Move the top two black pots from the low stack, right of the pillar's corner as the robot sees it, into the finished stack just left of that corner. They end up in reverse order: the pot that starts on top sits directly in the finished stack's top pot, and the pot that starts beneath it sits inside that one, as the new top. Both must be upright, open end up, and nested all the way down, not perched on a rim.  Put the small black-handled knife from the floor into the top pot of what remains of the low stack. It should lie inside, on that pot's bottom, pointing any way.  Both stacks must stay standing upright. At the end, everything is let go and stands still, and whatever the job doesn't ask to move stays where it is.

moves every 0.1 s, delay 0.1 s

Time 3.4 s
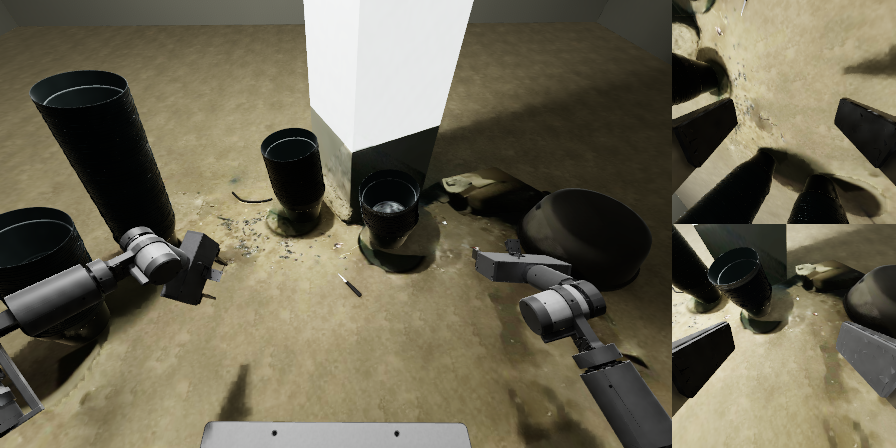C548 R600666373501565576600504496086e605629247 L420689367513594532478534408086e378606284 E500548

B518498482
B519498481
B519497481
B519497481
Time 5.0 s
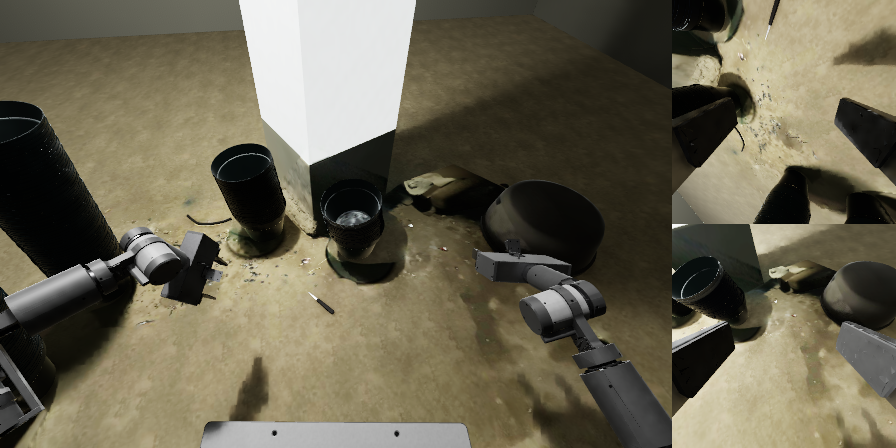C548 R602663370502565576600504494086e605626244 L422686367513594531476534409086e379603285 E500548

B519497481
B519498481
B519498481
B519498481
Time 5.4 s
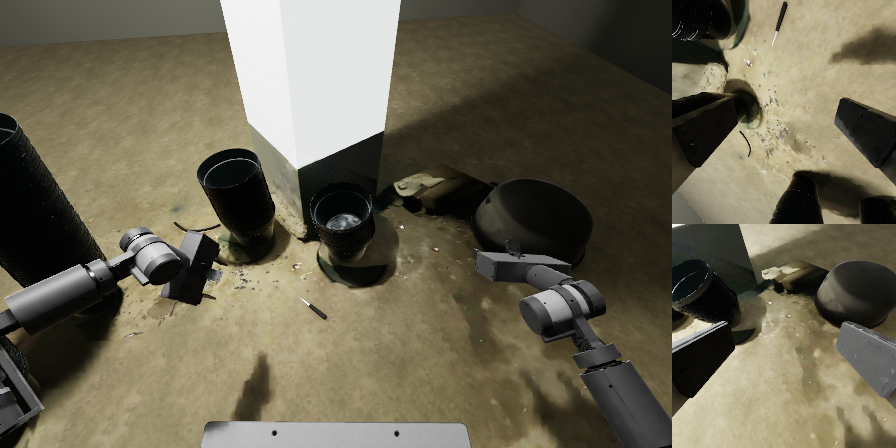C548 R600664373501565576600504495086e604627248 L420687369513594531477534409086e377604287 E500548

B520497481
B520497481
B520497481
B519498482
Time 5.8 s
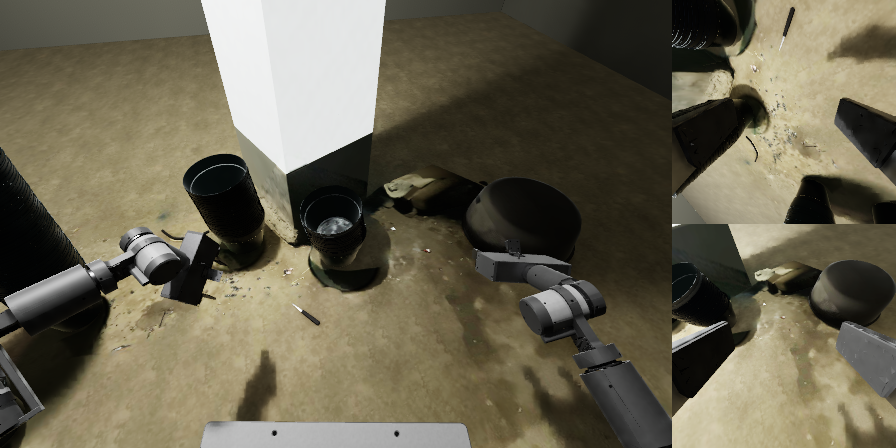C549 R600668369501565576600504496086e603631243 L419691364513594531477534409086e377608281 E500548

B519498482
B519498481
B519498481
B519497481
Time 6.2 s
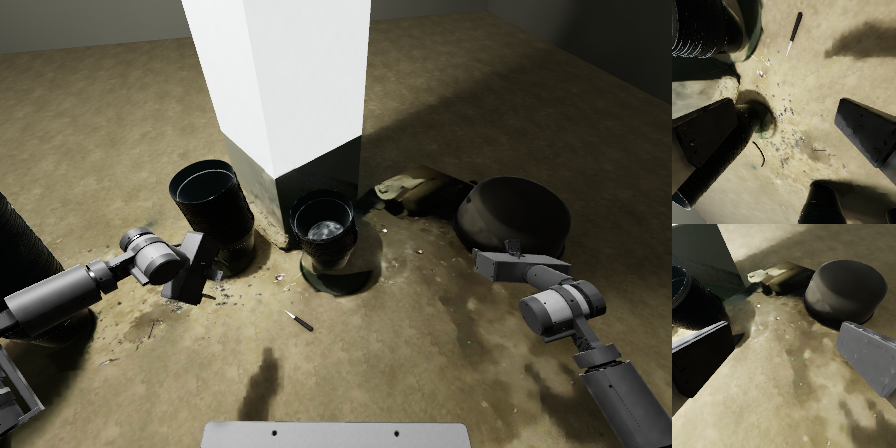C548 R600666372501565576600504495086e604628247 L420688368513594531477534409086e377605286 E500548

B519497481
B519497481
B519498481
B520498481
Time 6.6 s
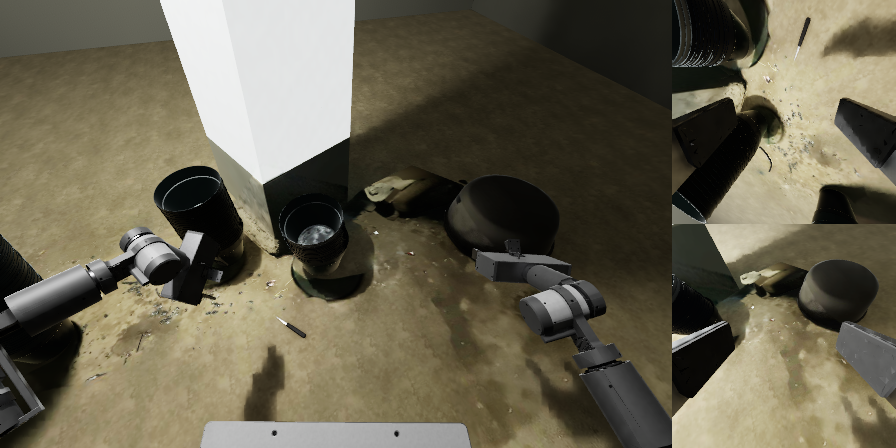C549 R600666374501565576600504495086e604629249 L420689369513594531477534409086e377605287 E500548

B520498481
B520498481
B519498481
B519498481
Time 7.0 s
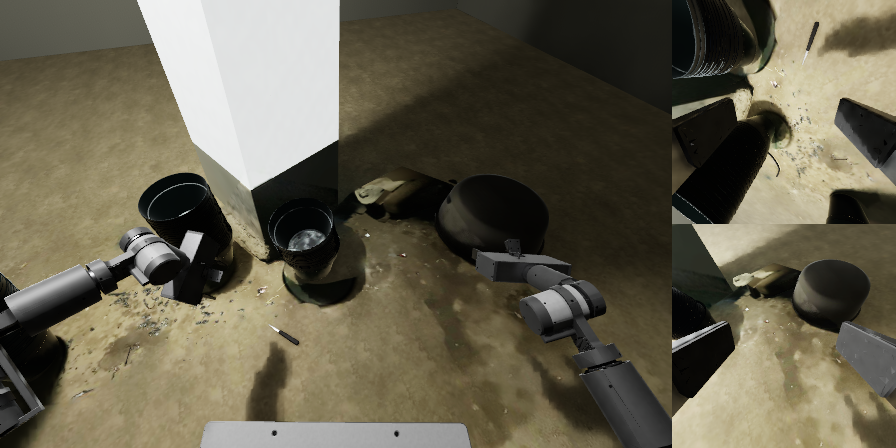C548 R593665369502565576600504494086e596628243 L413688366513594531476534409086e370604284 E500548

B519498481
B519498481
B519497481
B519497481
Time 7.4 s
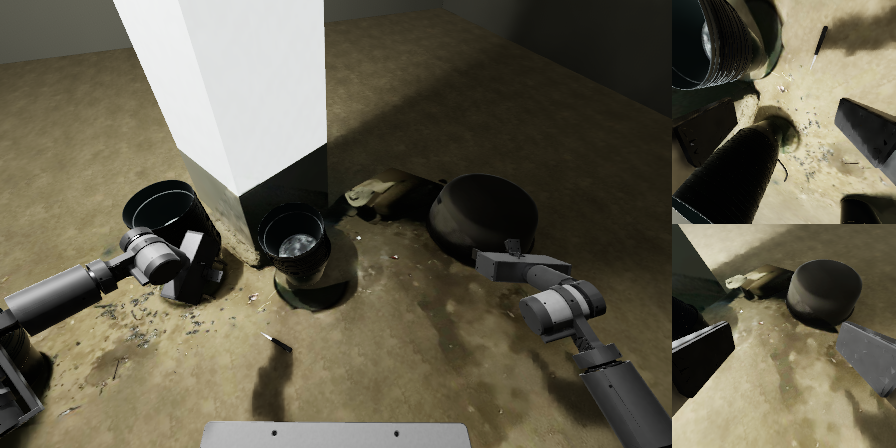C549 R602668367501565576600504496086e606630242 L422691362513594532478534409086e380607279 E500548

B519497481
B520498481
B520498481
B520498481
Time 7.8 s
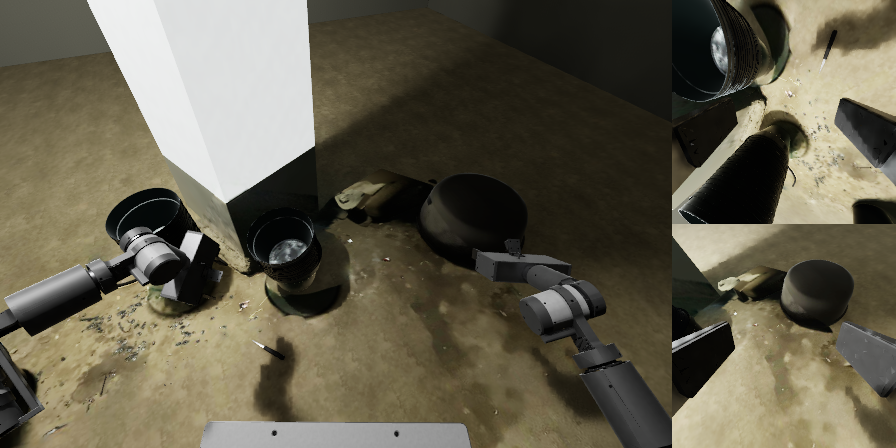C549 R598668373499565576600504498086e605631248 L418691364512594532479534408086e377608281 E500548

B519498481
B519498481
B519498481
B519498481
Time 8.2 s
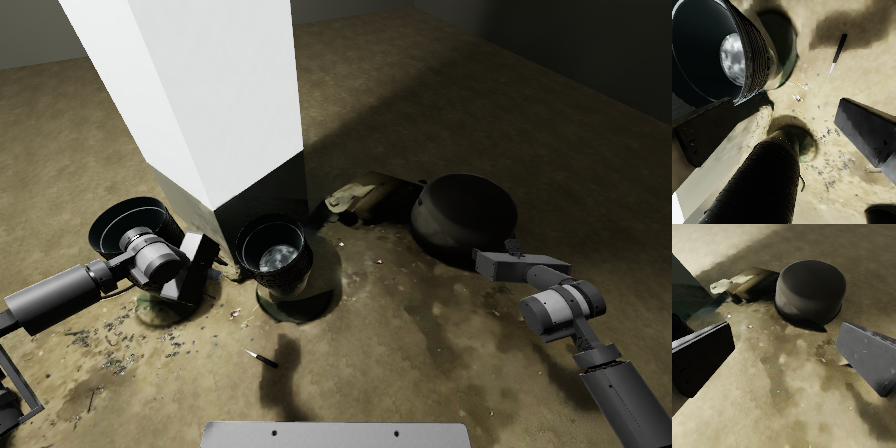C548 R600665371501565576600504495086e603628246 L420688367513594531477534409086e377604284 E500548

B519498481
B519498481
B519498481
B520498481
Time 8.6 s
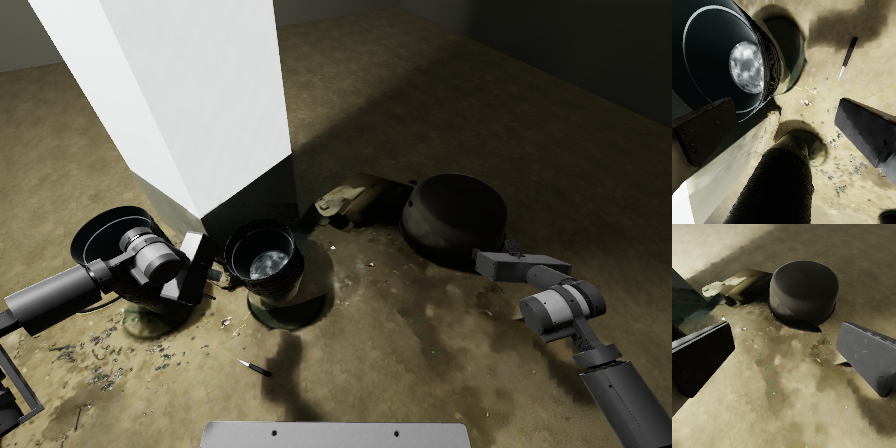C549 R601669367503565576600504493086e601631241 L421692367514594531475534409086e375608286 E500548

B520498481
B520498481
B515498487
B509499492
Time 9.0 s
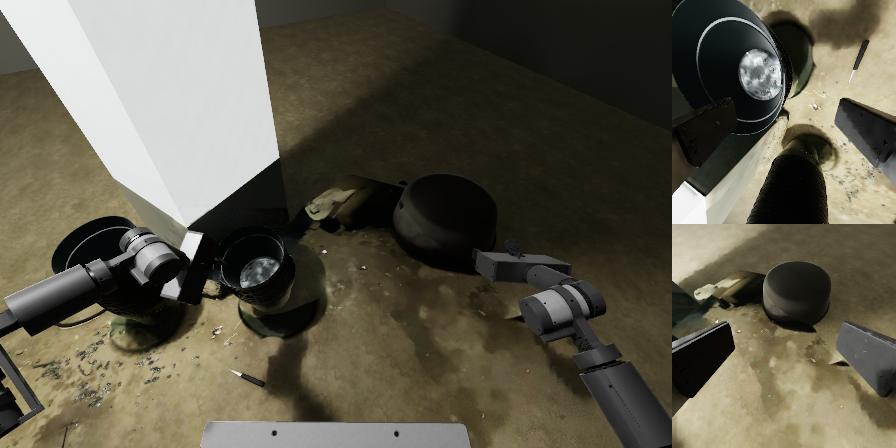C549 R602662374501565576600504496086e606625249 L421685369513594532478534409086e379602286 E500548

hold
hold
hold
hold
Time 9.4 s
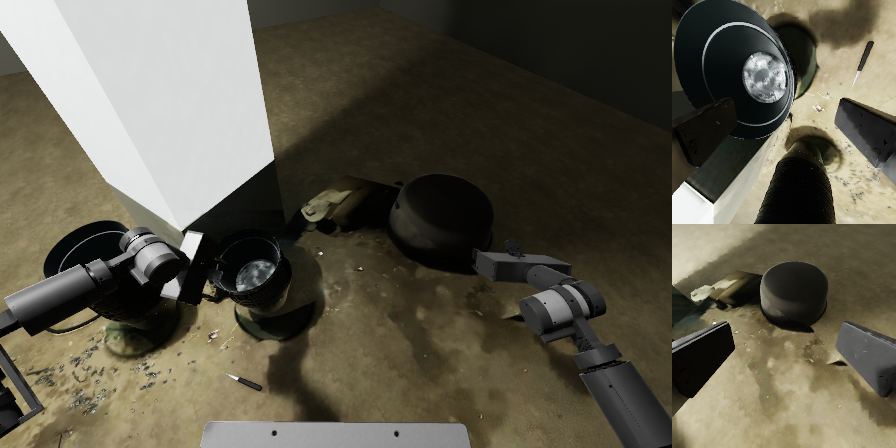C548 R597663374501565576600504495086e601625248 L417685369513594531477534409086e374602287 E503549

hold
E676507
E676507
E633503
E561500
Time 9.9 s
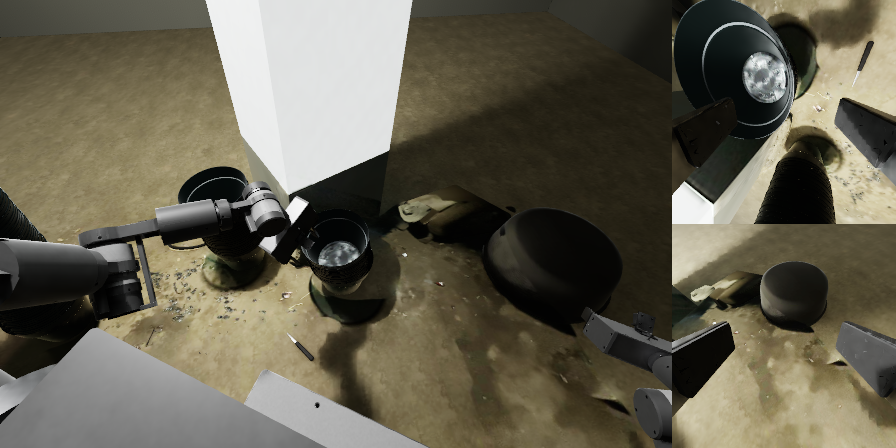C549 R645665321530565570591504458086e601627203 L476688384524594524444534424086e406604324 E524550

E514500
hold
hold
L502507500500500500486
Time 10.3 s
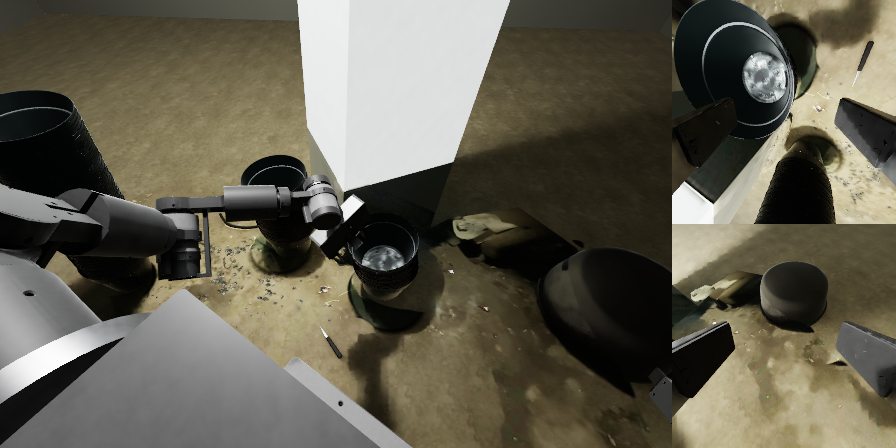C549 R662665290544565562580504440086e594628185 L512688389529594518429534438086e430605345 E535550

L505515500500500500486
L508525500500500500467
L511531500500500500470
L509528500500500500475
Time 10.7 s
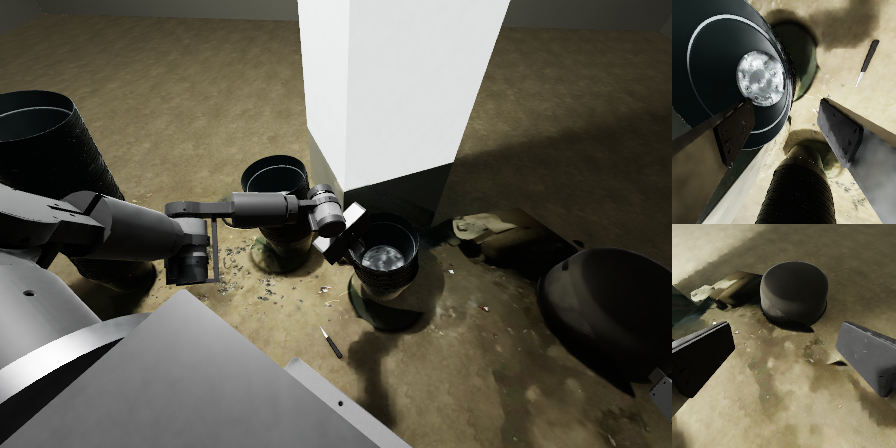C549 R662665290544565562580504440086e594628185 L513697389528594518429533437050e434606343 E535550

L506522500500500499483
L503518501500500500484
L503514500500500500488
L503506500
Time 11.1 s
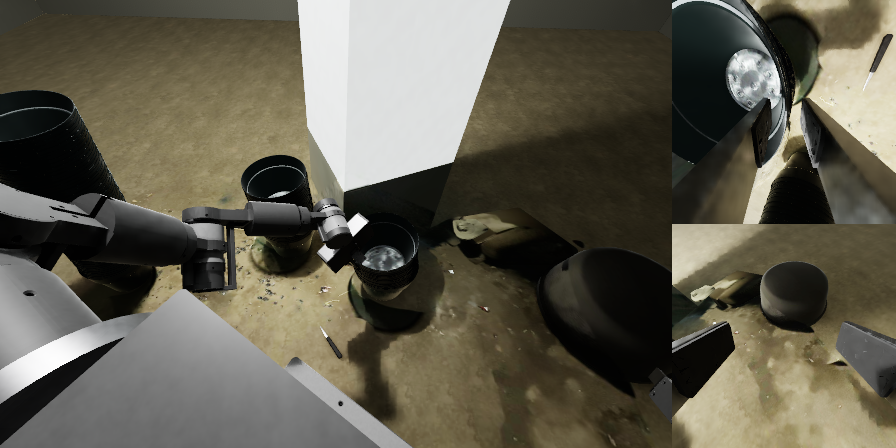C549 R662665290544565562580504440086e594628185 L516707389528594518429533438022e442607341 E535550

hold
hold
hold
hold
L500500500500500500480
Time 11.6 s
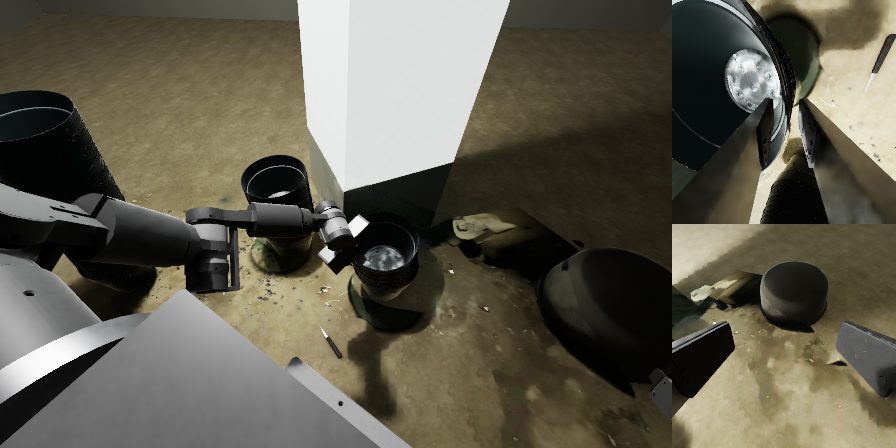C549 R662665290544565562580504440086e594628185 L516707389528594518429533438020e443607340 E535550

L500500500500500500480
hold
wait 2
L498493499
L498486499
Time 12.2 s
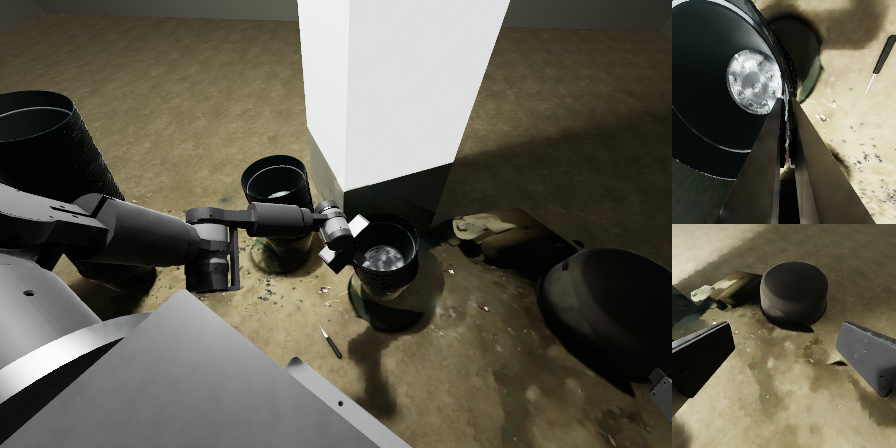C549 R662665290544565562580504440086e594628185 L516707389529594519429534438001e442607340 E535550

L496480499
L496476499
L495468499
L495460499
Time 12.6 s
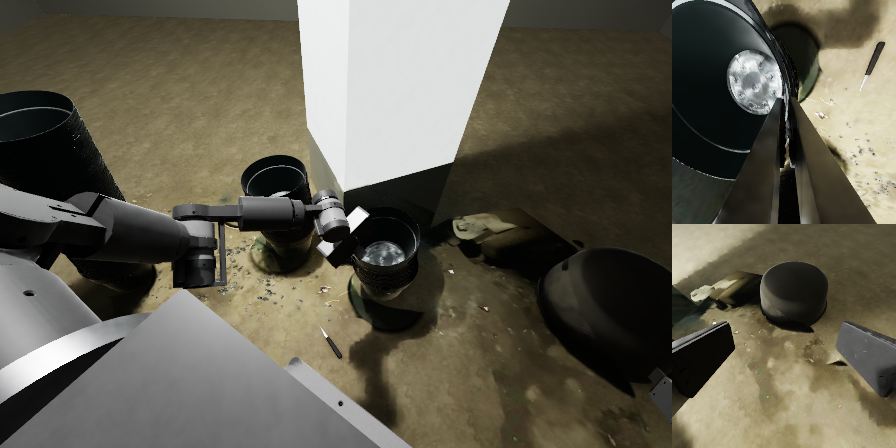C549 R662665290544565562580504440086e594628185 L515697388529594518429534438001e436606343 E535550

L493452498
L492445498
L493452498
L495460499
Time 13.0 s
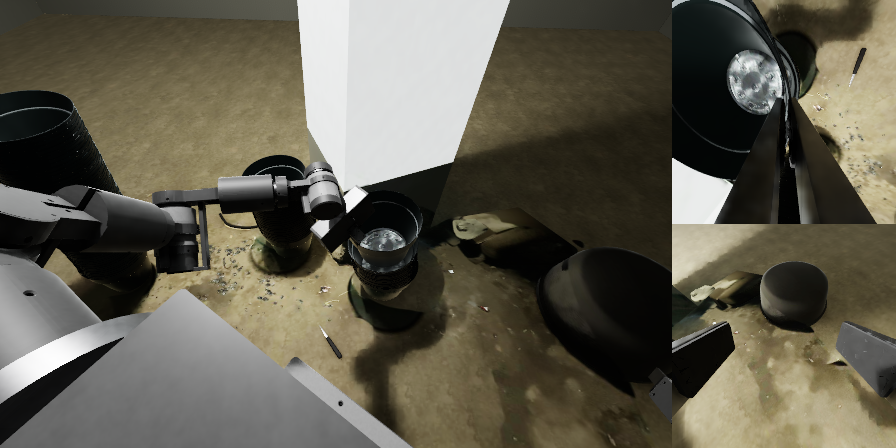C549 R662665290544565562580504440086e594628185 L513676387529594518429534438001e428602348 E535550

L496473499
L498482500
L499492500
L500498501
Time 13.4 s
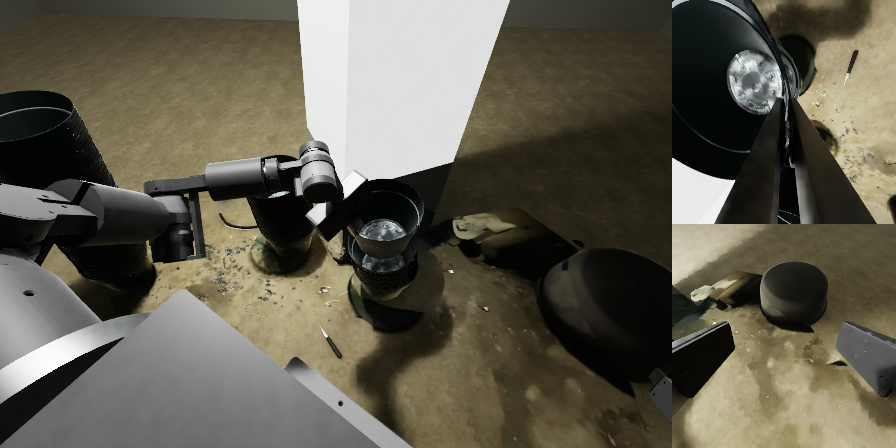C549 R662665290544565562580504440086e594628185 L511666386529594518429534439001e425599350 E535550

hold
hold
L494494496499499501499
L488488493497498503499
L476478488494495507499
